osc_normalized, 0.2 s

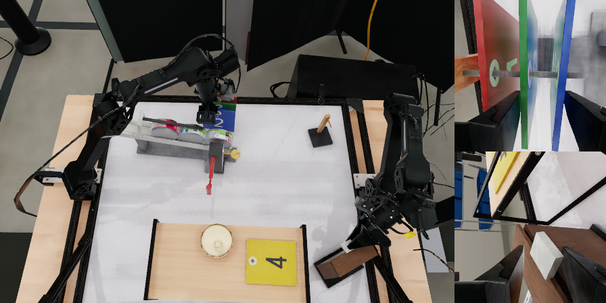R -167 -329 165, -53 68 -50, 51 -21 -83, 29. L 254 56 149, 8 -13 -99, -99 7 -9, 32. Camera -303 12 1066, 40 -1 -92, 2 -100 1

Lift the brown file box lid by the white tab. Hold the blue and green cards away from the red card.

[-0.023, -0.013, 0.061, 0.104, -0.189, 0.089, 0.30, 0.000, 0.001, 0.002, 0.000, 0.000, 0.000, 1.00]
